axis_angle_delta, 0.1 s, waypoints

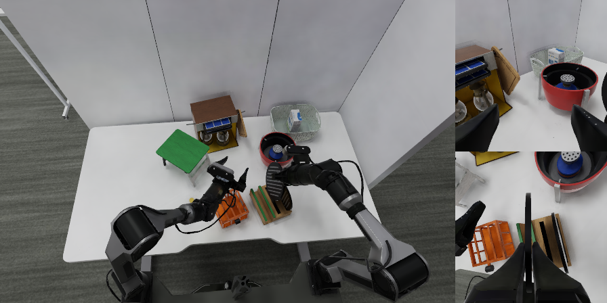R 271 -182 232, 40 27 -87, 9 -96 -26, 6. L 348 -35 178, 81 -53 -25, -56 -82 -6, 77. Camera -97 25 1035, 51 -4 -86, -6 -100 0

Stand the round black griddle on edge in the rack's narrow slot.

right position: -0.9 -0.3 -1.2; rotation: -0.76 -0.16 0.63 9.6; gripper: 0.0
left position: 0.0 0.0 0.0; rotation: -0.58 -0.15 0.80 0.8; gripper: 7.8
